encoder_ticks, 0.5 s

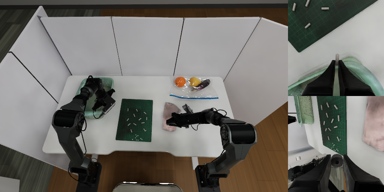R joints 1 96 -37 73 55 -47, 256 -119 120, 9 80 -60, -8 -59 -80, 21. L joints -4 106 -77 -4 64 123, 354 250 128, 0 -8 -100, -80 60 -5, 5. Camera -131 -2 993, 54 3 -84, 3 -100 -2
2056,3139,1629,2880,2668,1517,21,2004,3257,1175,1998,2773,3449,5

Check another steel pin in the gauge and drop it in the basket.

2056,3139,1629,2880,2668,1517,0,2120,3292,1121,2058,2776,3582,0
